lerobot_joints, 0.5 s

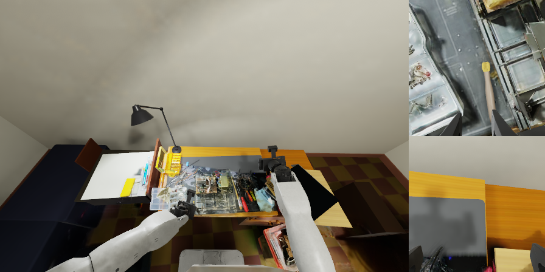R joints 6 -10 -1 96 1 -40 0, 590 -314 229, 77 -13 -63, 0 -98 19, 89. L joints 6 41 -59 -94 63 31 -34, 372 148 42, 37 -11 -92, -32 -95 -2, 24. Torso joints -65. Base. Camera 159 60 966, 63 0 -77, 1 -100 0
{"right_j1.pos": 6.1, "right_j2.pos": -9.7, "right_j3.pos": -0.9, "right_j4.pos": 96.5, "right_j5.pos": 1.1, "right_j6.pos": -40.5, "right_j7.pos": -0.5, "right_grip.pos": 99, "left_j1.pos": 5.6, "left_j2.pos": 41.3, "left_j3.pos": -59.2, "left_j4.pos": -93.6, "left_j5.pos": 62.8, "left_j6.pos": 30.7, "left_j7.pos": -34.0, "left_grip.pos": 27, "t1.pos": -65.0, "forward.pos": 0.0, "left.pos": 0.0, "turn_left.pos": 0.0}

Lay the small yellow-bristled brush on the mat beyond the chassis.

{"right_j1.pos": 6.1, "right_j2.pos": -9.7, "right_j3.pos": -0.9, "right_j4.pos": 96.5, "right_j5.pos": 1.1, "right_j6.pos": -40.5, "right_j7.pos": -0.5, "right_grip.pos": 99, "left_j1.pos": 4.3, "left_j2.pos": 39.1, "left_j3.pos": -58.4, "left_j4.pos": -90.9, "left_j5.pos": 63.7, "left_j6.pos": 28.7, "left_j7.pos": -35.1, "left_grip.pos": 26, "t1.pos": -65.0, "forward.pos": 0.0, "left.pos": 0.1, "turn_left.pos": 0.0}
